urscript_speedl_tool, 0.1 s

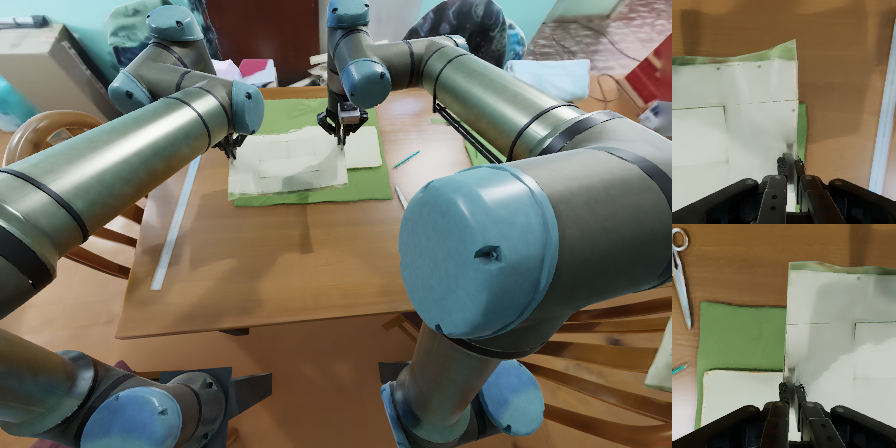R 34 577 546, 0 100 1, -99 0 -15, 8. L -257 580 493, 0 100 0, -100 0 -9, 9. Camera 757, 3 90 44, 100 -3 0

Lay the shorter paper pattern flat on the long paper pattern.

speedl(in_tool([-0.043, -0.017, 0.033, 0.00, 0.00, 0.00]), a=5) # right
rq_move(255) # right
speedl(in_tool([-0.046, -0.013, 0.031, 0.00, 0.00, 0.00]), a=5) # left
rq_move(254) # left
